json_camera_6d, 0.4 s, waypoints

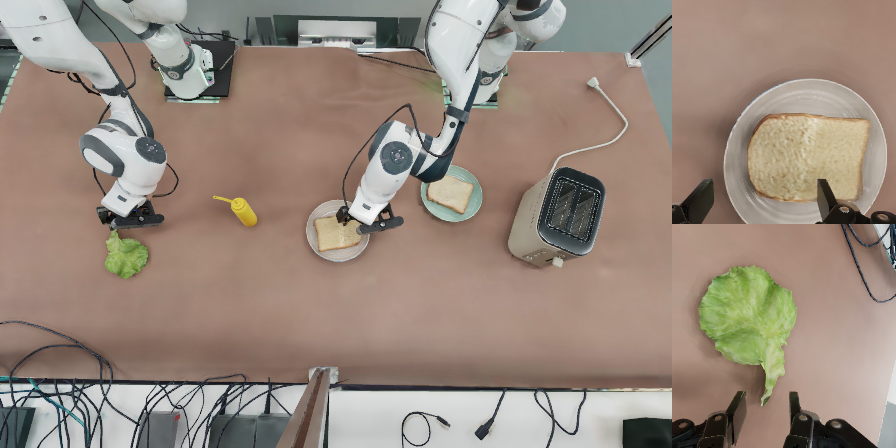R -645 3 1002, -61 50 61, -67 9 -74, 36. L 63 -12 1003, -17 36 92, -94 21 -25, 81. Camera 1045, 0 -31 -95
{"right": {"position": [-0.645, 0.003, 1.002], "rotation": [0.422, 0.861, -0.283, -0.669, 0.085, -0.738], "gripper": 0.036}, "left": {"position": [0.063, -0.012, 1.003], "rotation": [0.287, 0.909, -0.302, -0.944, 0.214, -0.253], "gripper": 0.081}}

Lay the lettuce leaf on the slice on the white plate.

{"right": {"position": [-0.657, 0.015, 1.021], "rotation": [0.422, 0.861, -0.283, -0.669, 0.085, -0.738], "gripper": 0.036}, "left": {"position": [0.136, -0.061, 0.911], "rotation": [0.286, 0.912, -0.295, -0.947, 0.223, -0.232], "gripper": 0.082}}
